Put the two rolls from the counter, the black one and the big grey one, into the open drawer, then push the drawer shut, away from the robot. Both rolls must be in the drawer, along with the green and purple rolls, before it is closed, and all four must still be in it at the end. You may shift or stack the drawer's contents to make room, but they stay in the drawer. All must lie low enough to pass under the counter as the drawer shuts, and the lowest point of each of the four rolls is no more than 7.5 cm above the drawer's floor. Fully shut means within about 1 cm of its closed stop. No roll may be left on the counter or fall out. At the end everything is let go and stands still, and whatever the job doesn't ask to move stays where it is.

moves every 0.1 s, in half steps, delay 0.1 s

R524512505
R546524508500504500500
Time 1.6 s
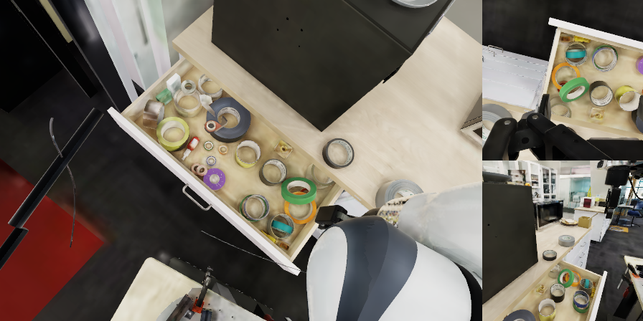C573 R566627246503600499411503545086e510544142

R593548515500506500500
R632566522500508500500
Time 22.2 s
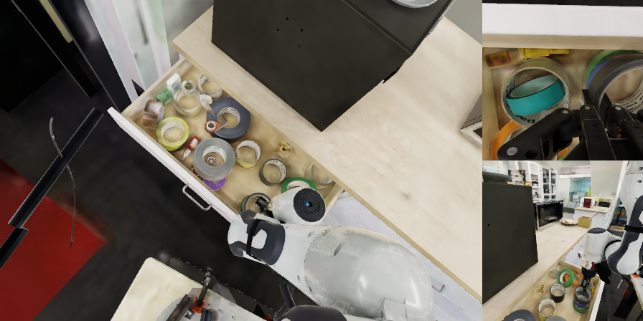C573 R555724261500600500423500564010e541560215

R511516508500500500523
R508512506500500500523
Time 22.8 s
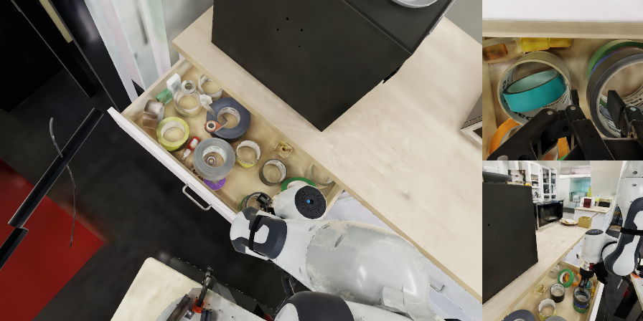C573 R557726263500600500423500564033e542561216

R476360468497498500495
R439354431497498500488
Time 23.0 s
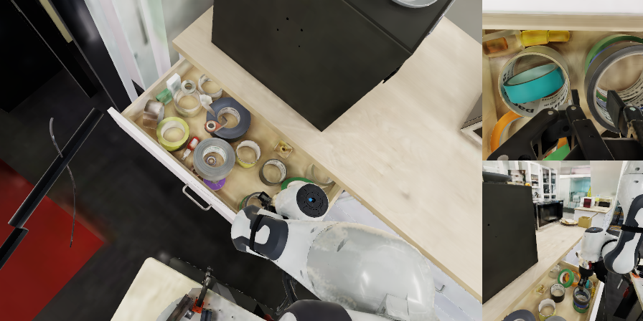C573 R557722264500600501423500564030e541559213

R403364398499500502492
R370408369499500502486
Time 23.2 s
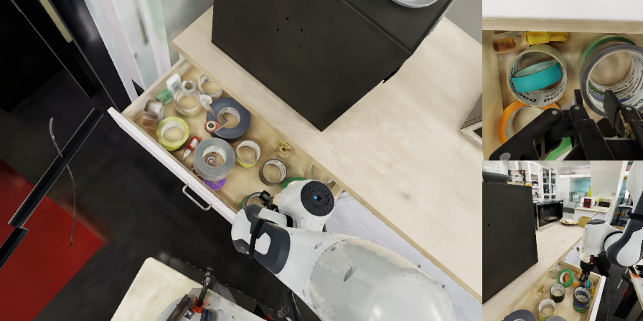C573 R555713263500600501422500563023e538553206

R350446352497504500493
R375516375497504500486
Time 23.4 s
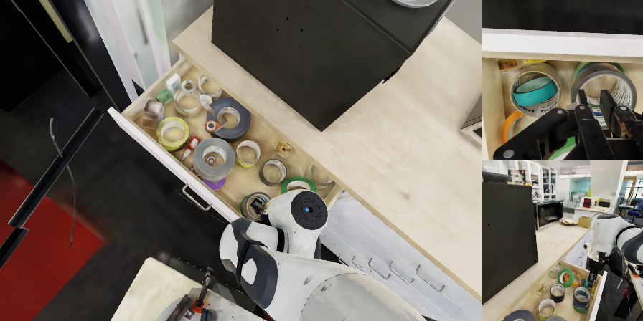C573 R543707253500600500421500562012e531547196

R409570407500506500492
R454596444500506500489
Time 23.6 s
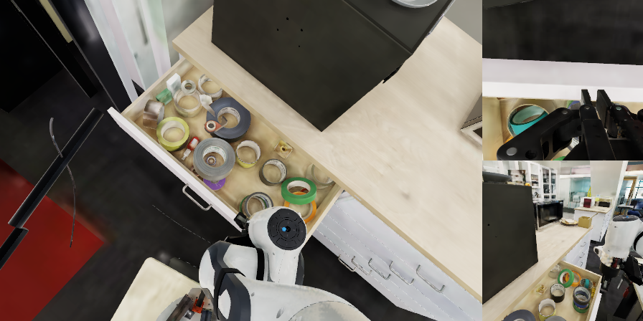C573 R536708247500600500421500562007e529546194

R485608469
R501584486
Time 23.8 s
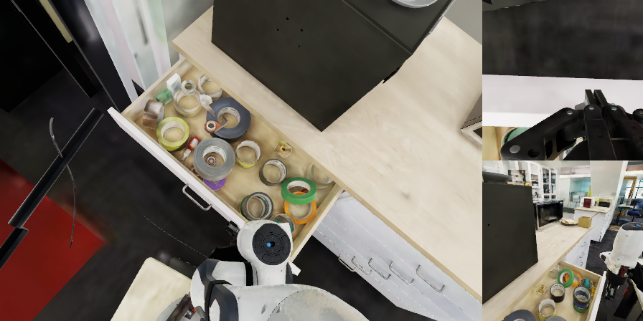C573 R532714243500600501422499562002e529548200

R504554495
R502526501
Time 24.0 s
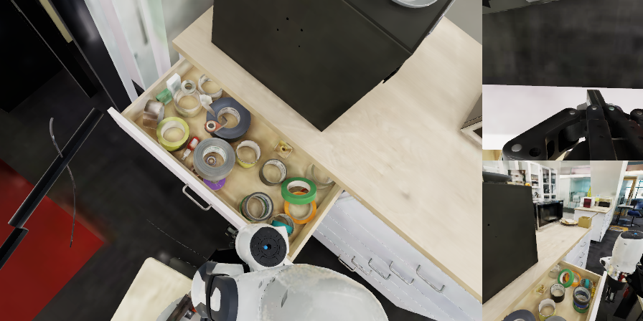C573 R533720242500600500422500563000e530553208

R498506503
R497496500
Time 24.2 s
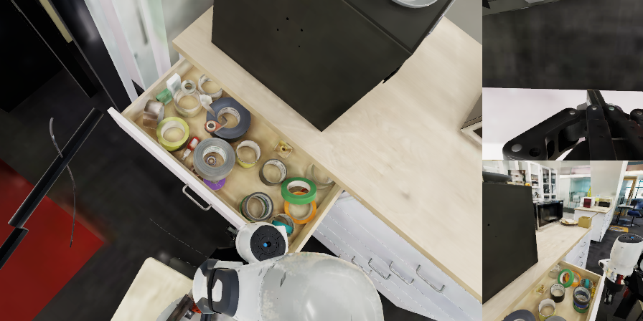C573 R533723242500600500422500563000e531555211

R497494498
R498494496
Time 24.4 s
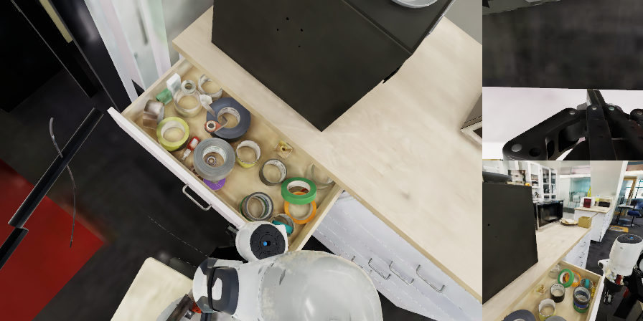C573 R533723242500600500423500563000e531555212

R498494496
R498494496
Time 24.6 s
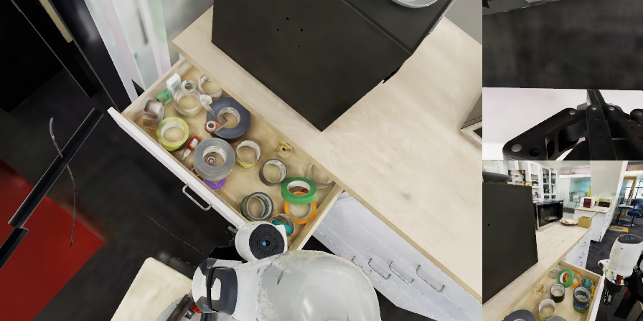C573 R533723242500600500423500564000e530555212

R501494496
R501494496
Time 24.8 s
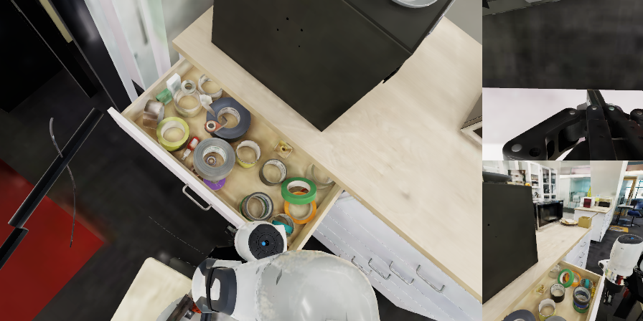C573 R533723242500600500423500564000e530555212

R501494496
R501494496
R499496494
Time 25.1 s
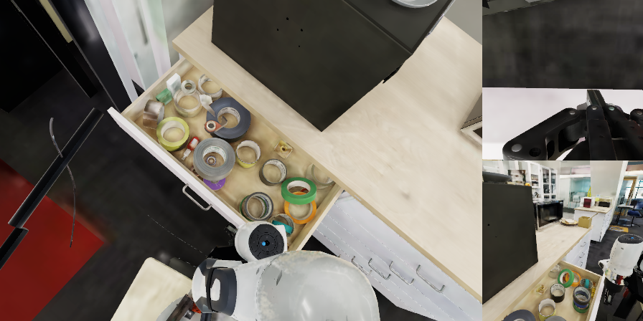C573 R533723243500600500423500564000e530555211

R499498494
hold
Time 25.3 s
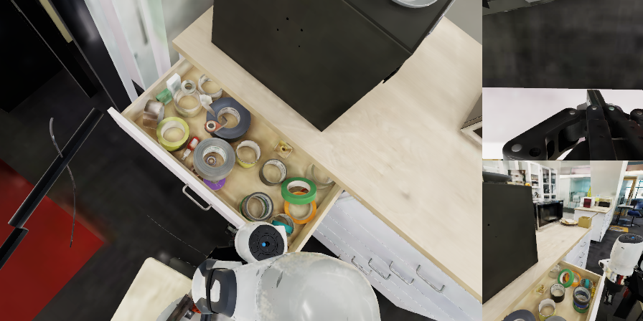C573 R533722242500600500423500564000e530555211

hold
hold
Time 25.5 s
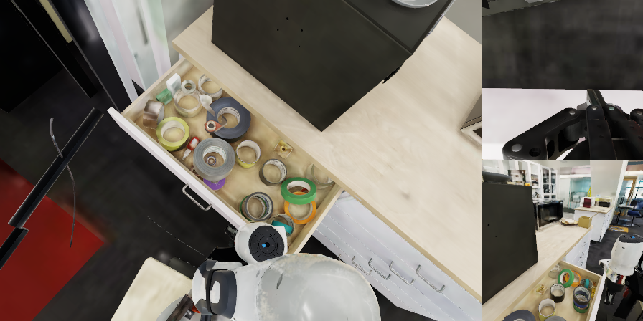C573 R533722242500600500423500564000e530555211

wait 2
R511500513503500500500
R521500525505500496500
R531500539507498493500
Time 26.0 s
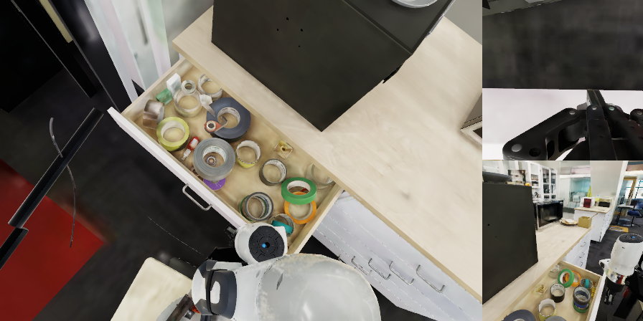C573 R533722242500600500423500564000e530555211

R538502553510498493500
R541504562513496489500
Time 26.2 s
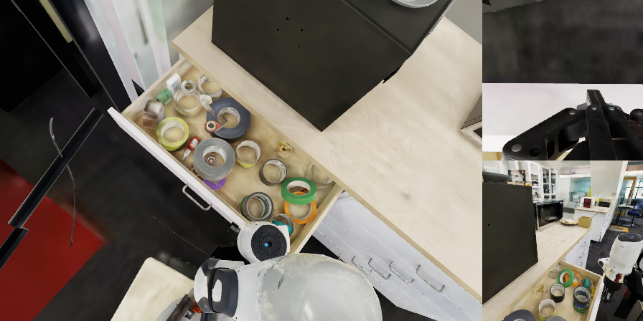C573 R535722244502600502424500565000e530555211

R547506568514496491500
R557510578517496487500
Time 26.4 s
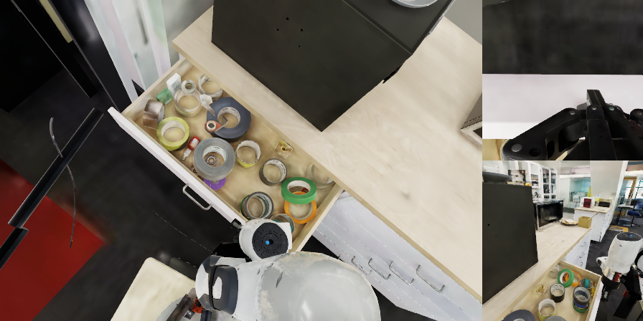C573 R537721246503600503424501565000e529555211

R569510592519498487500
R577510602521498485500
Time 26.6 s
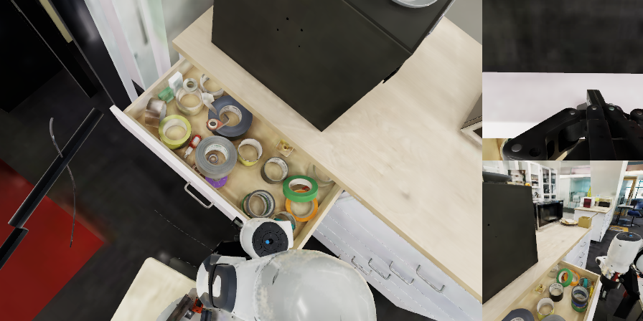C573 R539721249506600506424500565000e528556212

R582510609522496484500
R582508609522496484500
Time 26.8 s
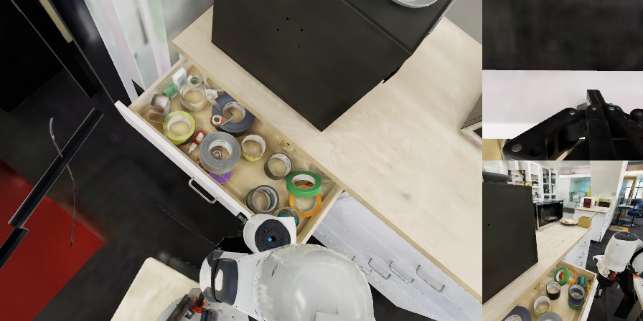C573 R542721253507599509424500565000e528557213

R581510606520496482500
R578510604520498482500
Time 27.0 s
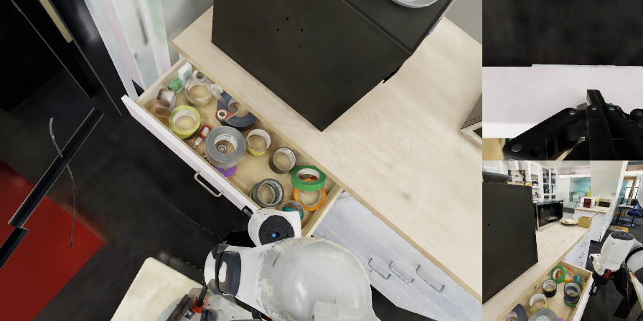C573 R547721258510599513424499565000e527558215

R576512600520498482500
R576514597518498481500
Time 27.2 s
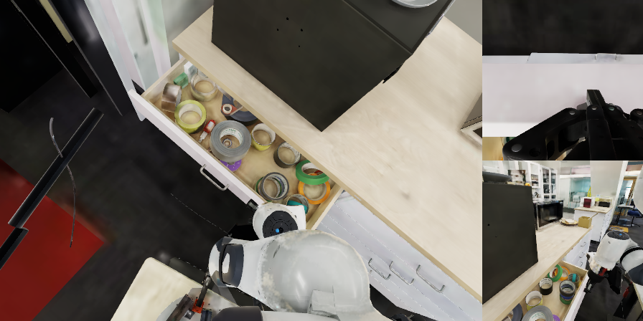C573 R551721264513598516424499565000e527560217

R575514594518496481500
R575514594518496481500
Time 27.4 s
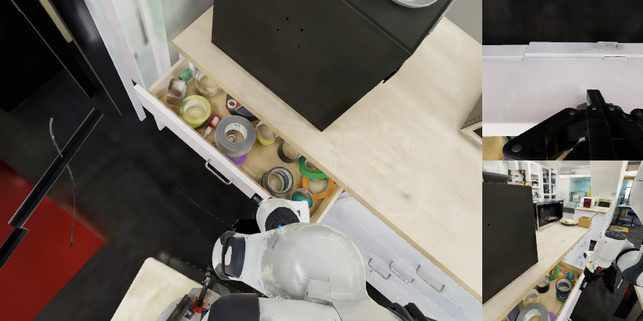C573 R555720268516597520424499565000e527561219

R575514594518496481500
R576512597518496481500
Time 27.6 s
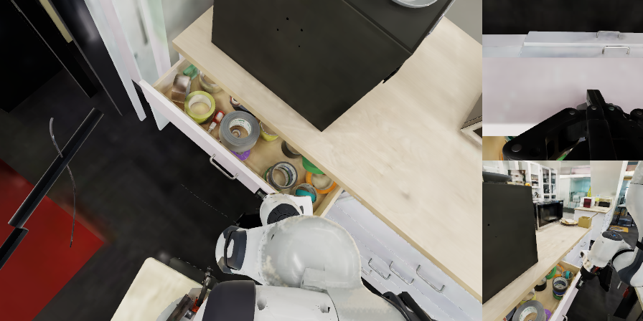C573 R559721274519595524424499565000e527564222

R576512597520496480500
R577512598520496480500
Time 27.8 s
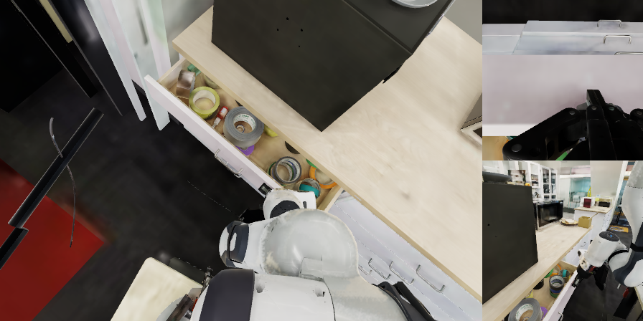C573 R562721277521594526424499565000e527566224

R577512598520498480500
R577510598520498480500
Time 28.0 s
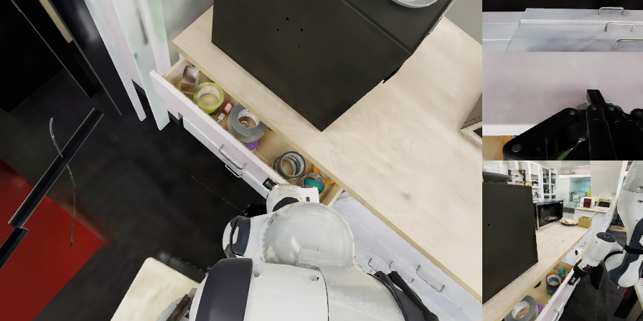C573 R566721282523593530424498565000e527568226

R577510598520496480500
R574510593518496478500
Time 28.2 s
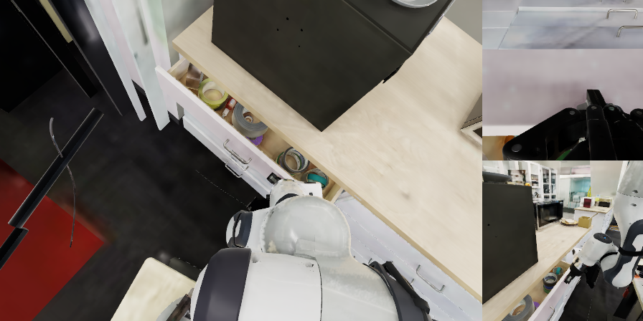C573 R571721288526590533424498565000e527571228

R571510589517496480500
R563510580515496483500
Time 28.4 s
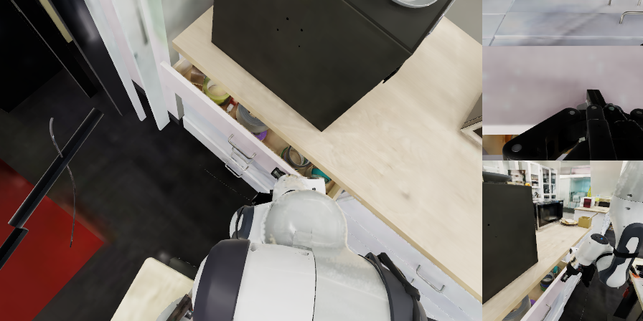C573 R574721292528589536424498565000e527573230

R556510570511496485500
R549510562508496489500
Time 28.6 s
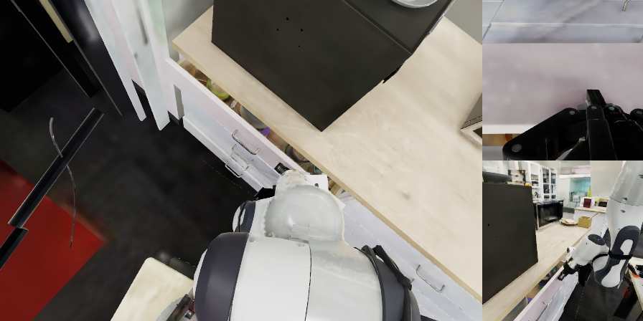C573 R577721297531587538424499565000e528576232

R548512557506498492500
R545514550505498494500
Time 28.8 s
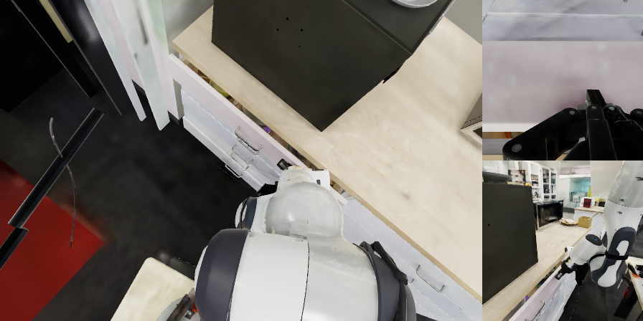C573 R579720299532586539424499564000e528577233

R542514545503498492500
R535514537502496494500
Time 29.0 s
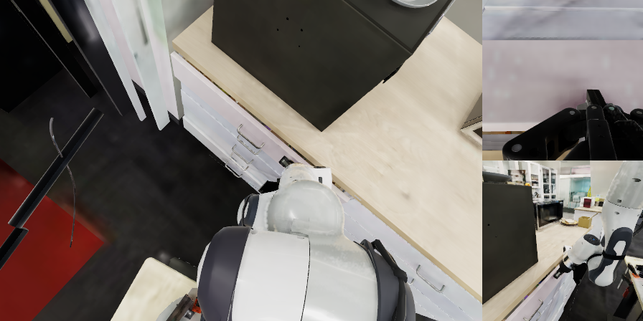C573 R581720302532586540424498565000e529578233

R528516530502496494500
R522516524
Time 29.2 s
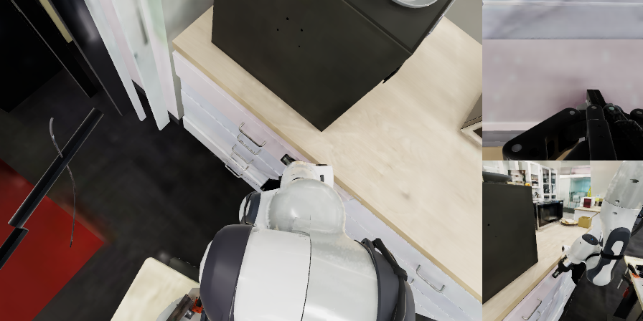C573 R582720303532586540424499565000e529579233

R519516518
R517516517
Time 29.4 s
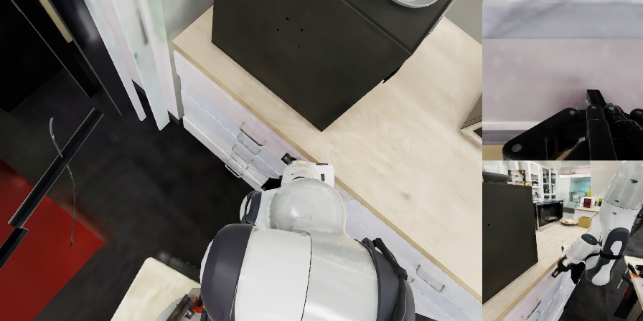C573 R582720303533585540424499565000e529579233

R517516517
R517516517
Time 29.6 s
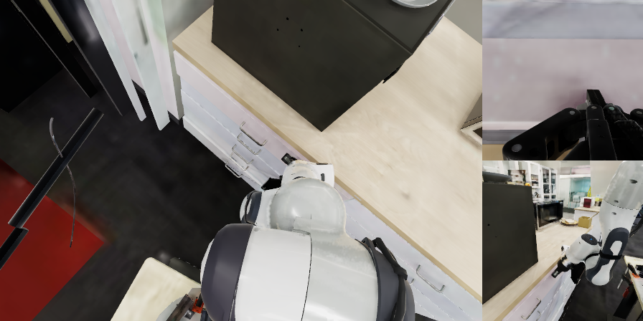C573 R583720303533585541423499564000e529579234

R517516515
R513514512
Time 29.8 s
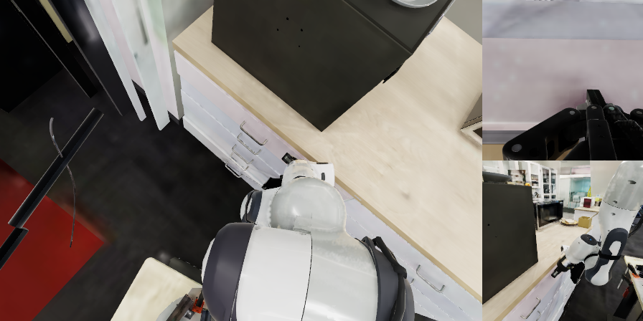C573 R583721304533585541423499564000e530580234

R513508512
R513504512
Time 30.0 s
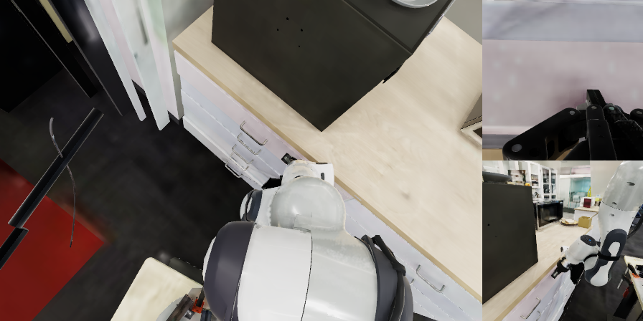C573 R583722304533586540423500563000e530580234

R513500512
R512500514
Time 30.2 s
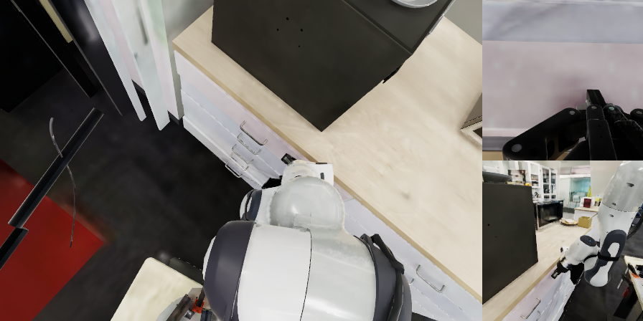C573 R583722304533586540423500563000e530581234

R512498514
R512498514
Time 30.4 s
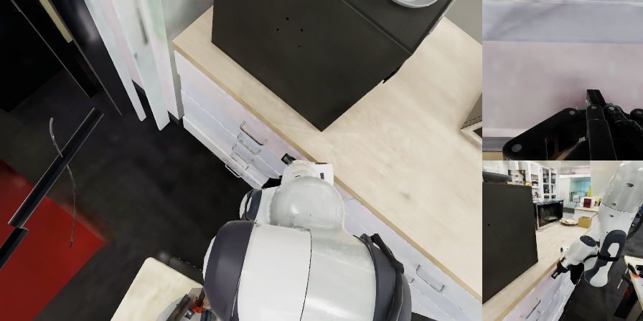C573 R583722304533586540423500563000e530581234

R498492496500500500500
R485486479496500502500
R461460452491500509540
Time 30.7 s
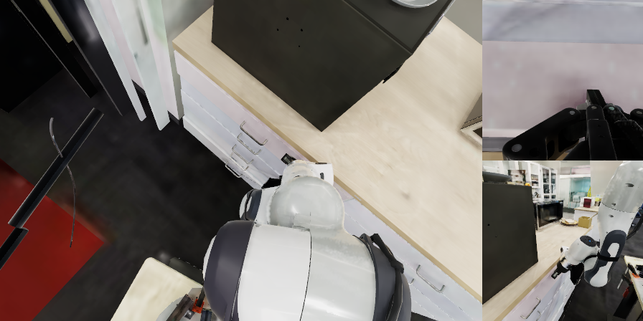C573 R583722304533586540423500563000e530581234

R439436424485500514540
R427420410481502516540
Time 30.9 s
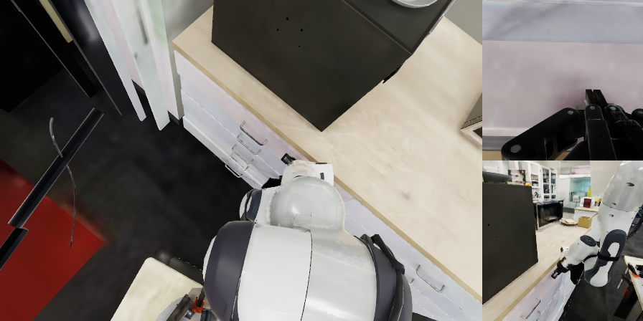C573 R583721303532586540423500563007e530579234

R422412404481500516540
R432430416485500514540
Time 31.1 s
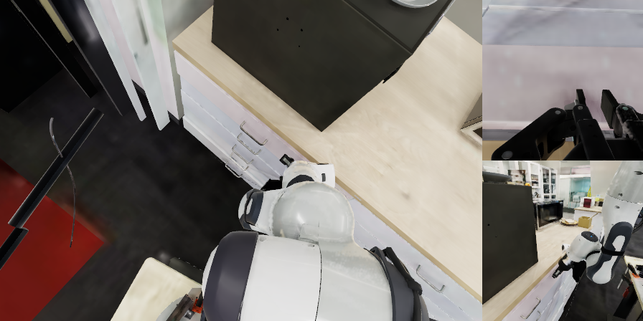C573 R580717300530588537423500564026e530574230

R447454430487500511540
R463478441490500507540
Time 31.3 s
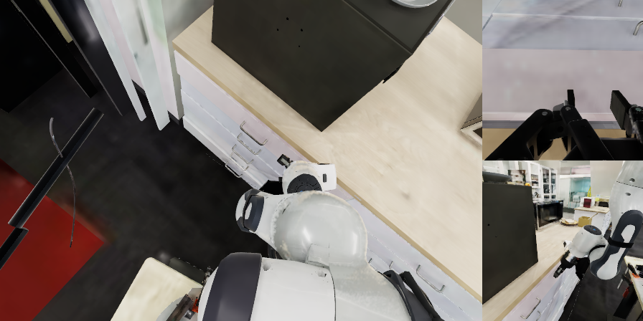C573 R577712297528589535423499563045e529567225

R472492450492500504537
R476498455492500504528
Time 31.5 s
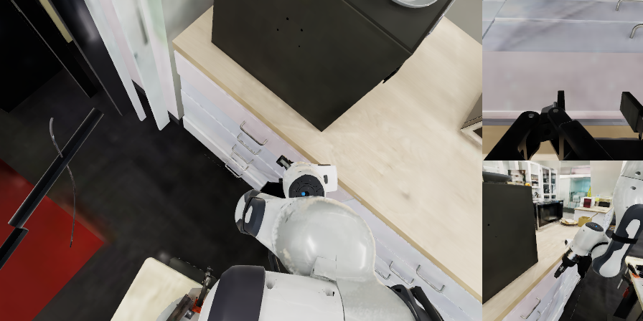C573 R576710296527590534423499564068e529565223

R476498458493500503519
R479496465493500503510
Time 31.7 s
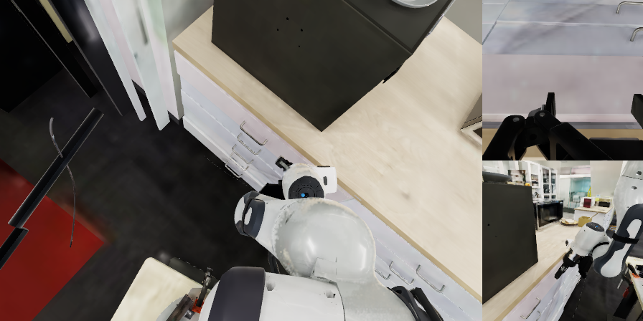C573 R575711293526591533423499564086e528564222

R485492477
R491492489
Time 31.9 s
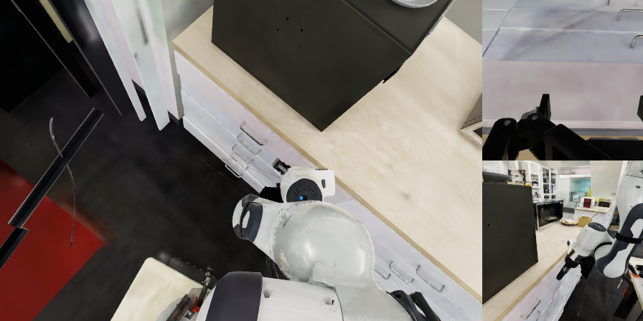C573 R573710291526591532423500563087e528563221

R498494496
hold
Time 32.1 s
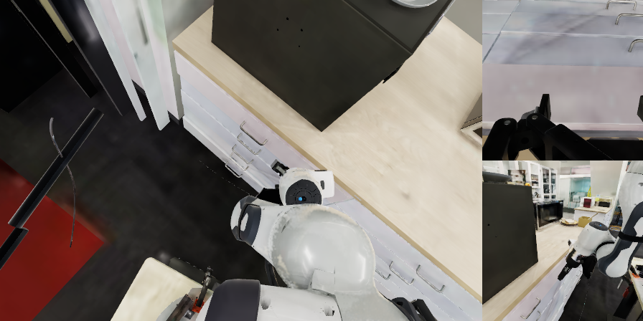C573 R572709290525592531423500563087e527562220

R504504501
R503506502
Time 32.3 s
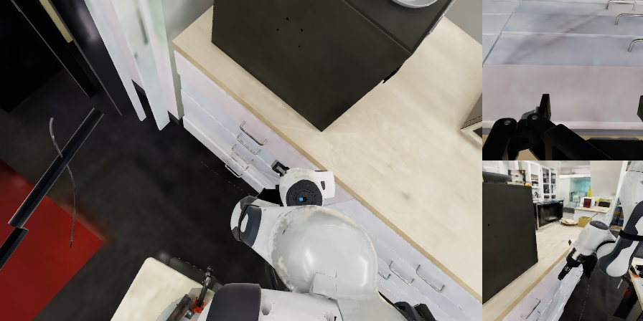C573 R572709290525592531423500564087e527562220

R502506504
R502506504
R502506504
R502506504
R502506504
R502506504
R502504504
R503504507
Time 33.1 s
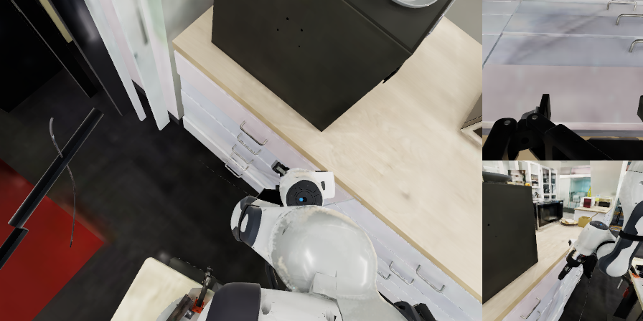C573 R572709290526592531423500564087e527562220

R503502507
R503500507
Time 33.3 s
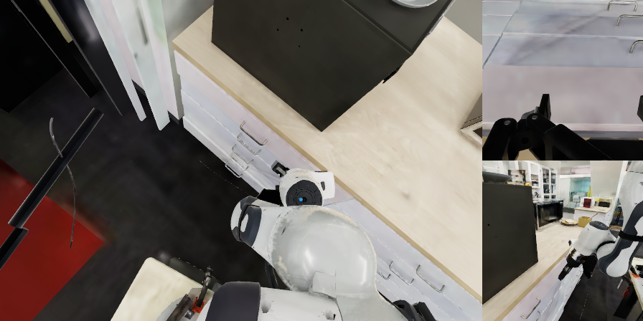C573 R572710290526592531423500564087e527562220

R501500506
hold
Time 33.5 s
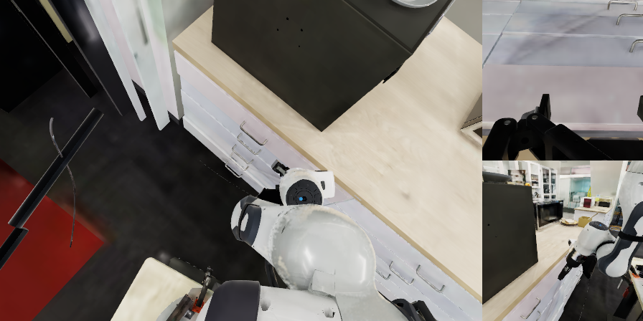C573 R572710290526592531423500564087e527562220

hold
hold
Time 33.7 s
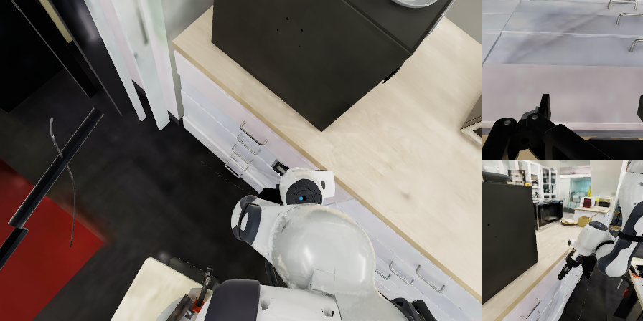C573 R573710290526592531423500564087e527563220

hold
hold
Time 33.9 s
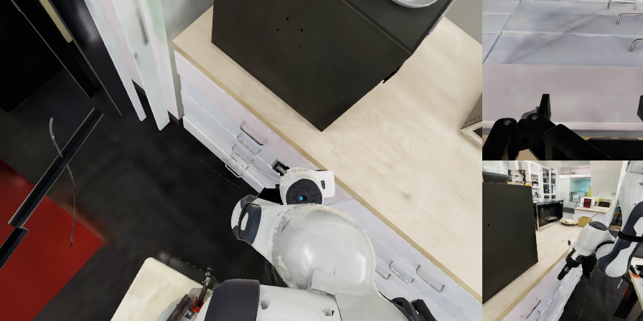C573 R573710290526592531423500564087e527563220

hold
hold
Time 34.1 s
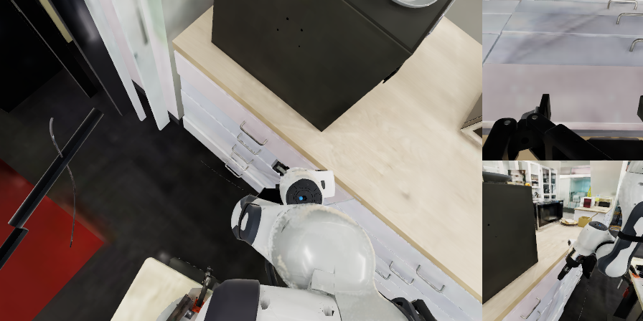C573 R573710290526592531423500564087e527563220

hold
hold
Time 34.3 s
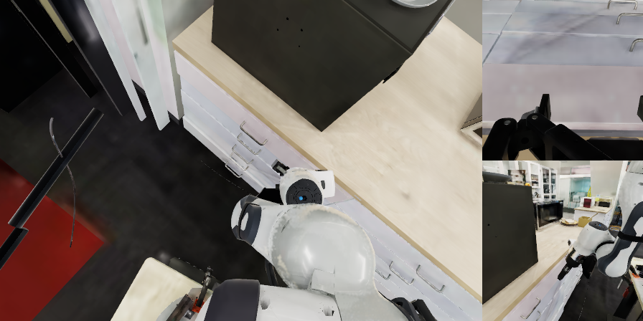C573 R573710290526592531423500564087e527563220

hold
hold
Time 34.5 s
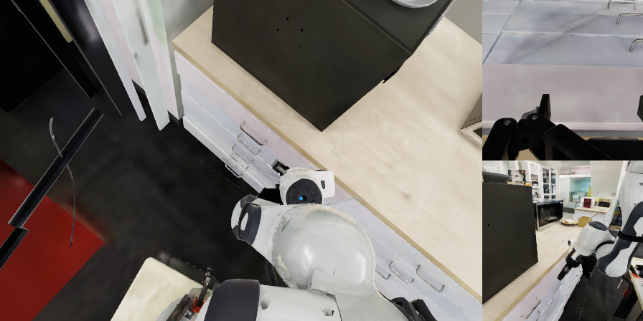C573 R573710291526592531423500564087e527563220

hold
hold
